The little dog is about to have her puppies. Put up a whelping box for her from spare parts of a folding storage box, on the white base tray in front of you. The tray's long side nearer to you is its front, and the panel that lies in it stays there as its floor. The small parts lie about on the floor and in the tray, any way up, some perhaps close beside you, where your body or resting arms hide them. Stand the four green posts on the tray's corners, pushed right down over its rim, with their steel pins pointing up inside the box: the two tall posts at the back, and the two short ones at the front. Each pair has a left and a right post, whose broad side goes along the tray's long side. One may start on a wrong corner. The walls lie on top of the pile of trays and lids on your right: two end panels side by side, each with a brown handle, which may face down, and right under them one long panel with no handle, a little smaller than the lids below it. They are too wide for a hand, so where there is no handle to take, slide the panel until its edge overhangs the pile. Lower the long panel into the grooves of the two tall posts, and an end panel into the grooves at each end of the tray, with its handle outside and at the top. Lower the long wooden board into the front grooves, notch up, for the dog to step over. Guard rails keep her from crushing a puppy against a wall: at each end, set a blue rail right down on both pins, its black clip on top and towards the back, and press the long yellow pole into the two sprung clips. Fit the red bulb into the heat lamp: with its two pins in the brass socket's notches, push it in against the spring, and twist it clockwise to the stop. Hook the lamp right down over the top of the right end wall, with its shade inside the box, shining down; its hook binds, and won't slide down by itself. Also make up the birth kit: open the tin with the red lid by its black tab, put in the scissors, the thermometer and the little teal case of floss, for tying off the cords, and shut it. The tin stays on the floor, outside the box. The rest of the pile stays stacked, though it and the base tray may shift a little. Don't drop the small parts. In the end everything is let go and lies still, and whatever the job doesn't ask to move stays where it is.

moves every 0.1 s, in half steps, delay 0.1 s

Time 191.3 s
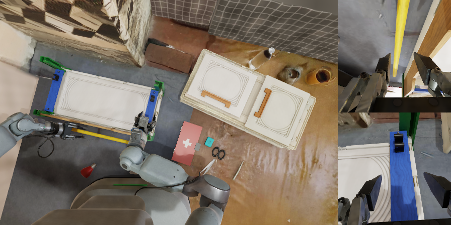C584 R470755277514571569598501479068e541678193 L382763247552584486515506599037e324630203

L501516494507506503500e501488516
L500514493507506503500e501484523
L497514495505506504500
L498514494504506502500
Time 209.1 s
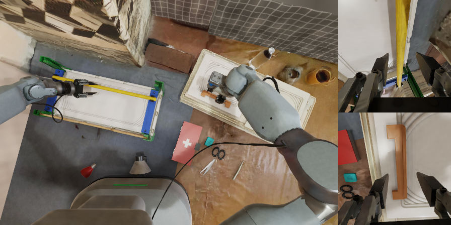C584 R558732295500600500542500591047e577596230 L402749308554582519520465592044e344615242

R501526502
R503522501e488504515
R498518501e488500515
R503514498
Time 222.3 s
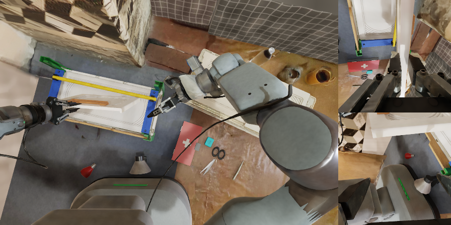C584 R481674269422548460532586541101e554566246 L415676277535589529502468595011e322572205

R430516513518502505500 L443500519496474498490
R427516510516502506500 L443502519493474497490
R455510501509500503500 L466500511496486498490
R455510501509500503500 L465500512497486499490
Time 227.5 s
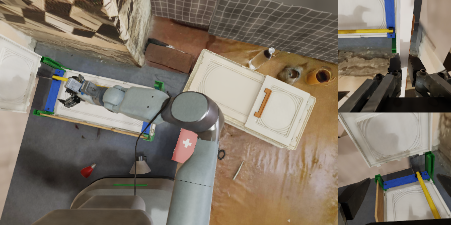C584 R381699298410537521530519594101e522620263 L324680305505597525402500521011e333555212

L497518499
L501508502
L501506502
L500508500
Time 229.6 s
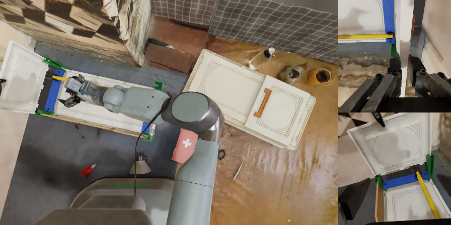C584 R381699298410537521530519594101e522620263 L324696306505597525402500521011e333563219

L500512500
L500508500
L500508500
L500508500
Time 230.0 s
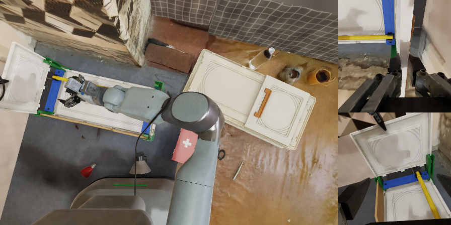C584 R381699298410537521530519594101e522620263 L324699306505597525402500521011e333565220

L500508500
L500508500
L500510500
L500514500
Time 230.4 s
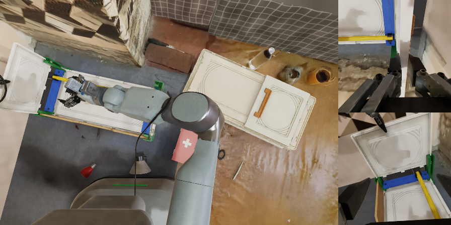C584 R381699298410537521530519594101e522620263 L324700306505597525402500521011e333565221

L500516500
L499512498
L499506498
L500502500
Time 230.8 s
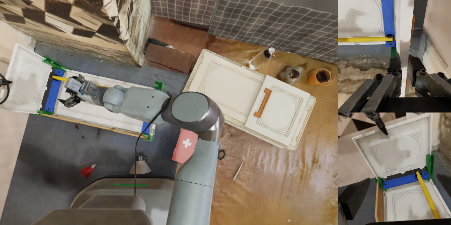C584 R381699298410537521530519594101e522620263 L324703306505597525402500521011e333567222

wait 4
L500518500
L500536500
L501546497
L501546497
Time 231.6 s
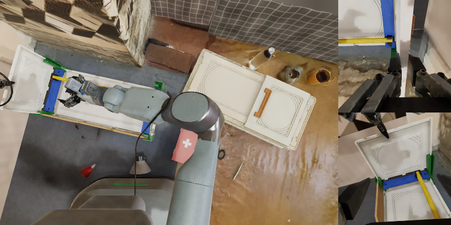C584 R381699298410537521530519594101e522620263 L324707306505597525402500521011e333570224

L501542497
L502534499
L501526502
L501514502
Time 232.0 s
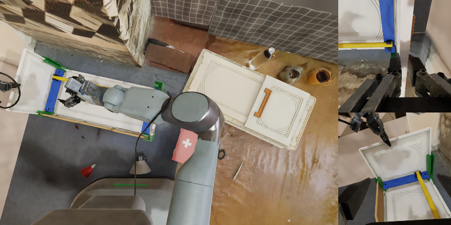C584 R381699298410537521530519594101e522620263 L324715306505597525402500520011e333574227

L502512499
L501514502
L502516499
L502514499
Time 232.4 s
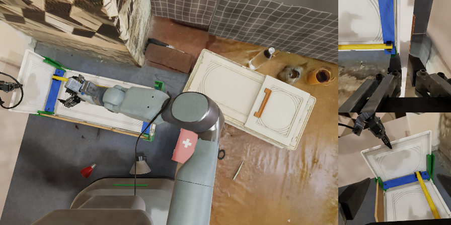C584 R381699298410537521530519594101e522620263 L324718306505597525402500520011e333576228

L500514500
L501514502
L501508502
L501506497
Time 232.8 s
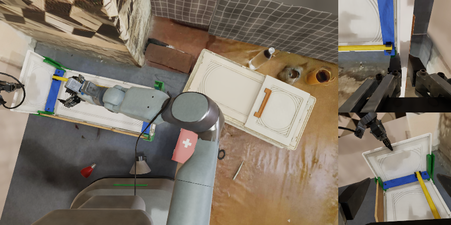C584 R381699298410537521530519594101e522620263 L324720306505597525402500520011e333578229

L501506494
L501506494
L501506494
L501506494
L501504494
L501504494
L501506494
L501506494
L501504494
L501504494
L501506494
L501506494497500499525
L501504494497500499525
L501504494498500501520
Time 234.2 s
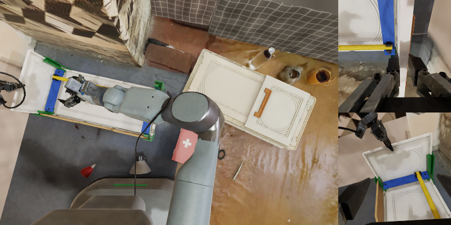C584 R381699298410537521530519594101e522620263 L324721306506597525402501520022e334578230

L501500497498500501506
hold
hold
hold
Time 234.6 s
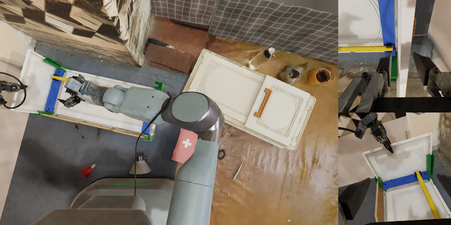C584 R381699298410537521530519594101e522620263 L324721306505597524402500520035e334578229

L497472492
L496442486
L497428485
L499430481
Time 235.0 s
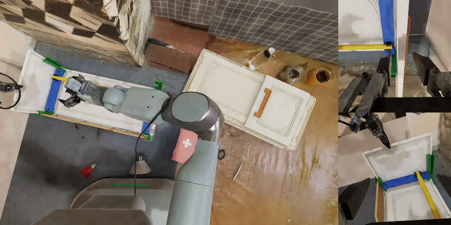C584 R381699298410537521530519594101e522620263 L323713304505597524402500520035e333573226

L501460487
L502486496e491496482
L501502494e492506491
hold
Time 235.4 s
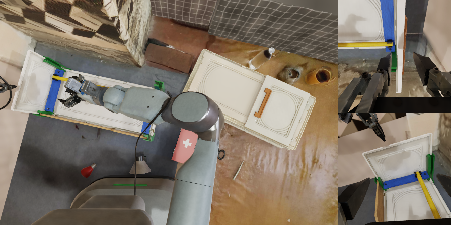C584 R381699298410537521530519594101e522620263 L323706302505597524402500520035e331569220

hold
hold
hold
R529502497503500505460
R560506496508500509460
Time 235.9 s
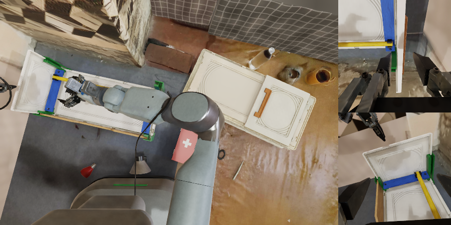C584 R382699298409536521530519594096e523620262 L323706302505597524402500520035e331569220

R577516489507500507460
R548512485503500505475e549522479
R543506486503500505487e547526476
R554502488506500508495
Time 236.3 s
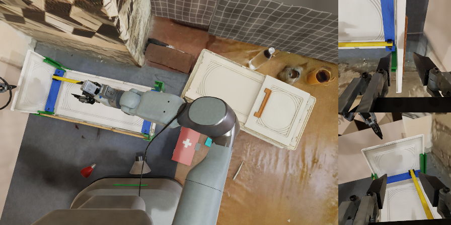C584 R395701297408531524529515594050e534623259 L323706302505597524402500520035e331569220

R569506492508500509500
R545508489504500507500
R545510489505500504500
R556506487508500504500
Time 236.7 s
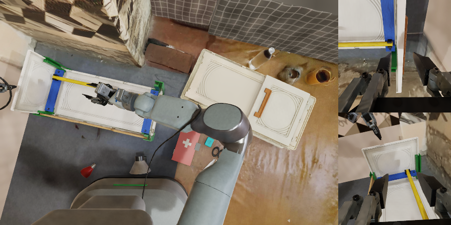C584 R406701297407525526529511595047e543625254 L323706302505597524402500520035e331569220

R574512489508502504500e560522457
R547510488e545526463
R543504493507502503500
R553498493511502502500
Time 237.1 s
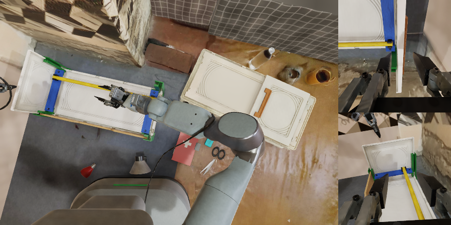C584 R418703295406521528530506595047e552628248 L323706302505597524402500520035e331569220

R573510494510506501500e553514453
R547510490506502501500e540522459
R543504493506504501500
R557500495512504499500
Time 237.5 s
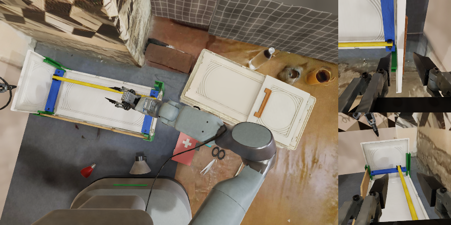C584 R430705294407519532532500595047e561630240 L323706302505597524402500520035e331569220

R573508494511506498500
R545508492506502498500e535516455
R542506491508502497500e536518449
R557502495509504496500
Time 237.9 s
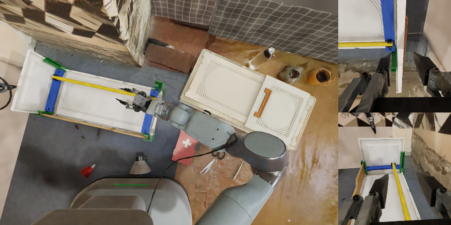C584 R442706294408518535534492594047e568630233 L323706302505597524402500520035e331569220

R572506495511506495500
R544502494508504497500e527502461
R544508490506502494500e528504455
R555502492512504492500
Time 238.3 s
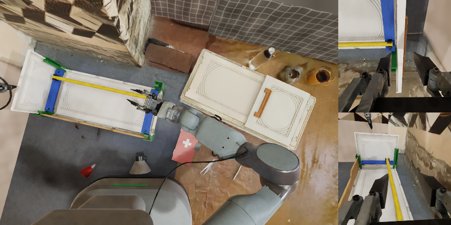C584 R454707293410519539537484592047e574630225 L323706302505597524402500520035e331569220

R572504495512506489500
R543502493506502494500
R543504493507502493500e520496465
R557504491511502488500e525494454
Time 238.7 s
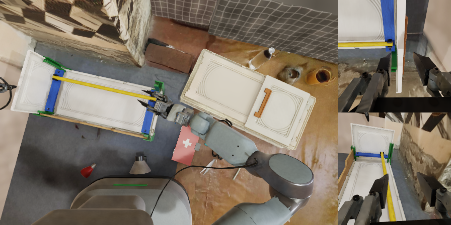C584 R465708292413522543538475589047e579627218 L323706302505597524402500520035e331569220

R573508494510504486500
R542500498507502493500
R541502497508502490500
R556504494510502486500
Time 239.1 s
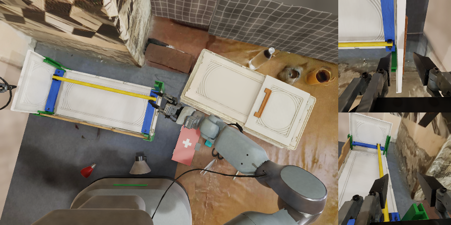C584 R477710291415527546536465586047e584624210 L323706302505597524402500520035e331569220

R573506494511502483500e522480454
R544504494507500488500e514492467
R544504497507502488500
R553504493508500483500
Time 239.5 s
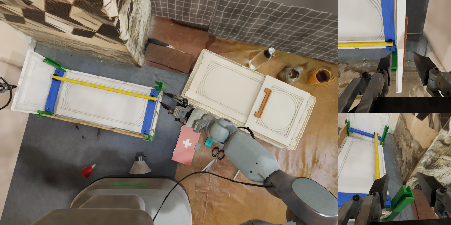C584 R489711291419532549533456583047e587621204 L323706302505597524402500520035e331569220

R572508495510500479500
R539500498507500488500
R539500498506500487500
R554502495508498480500
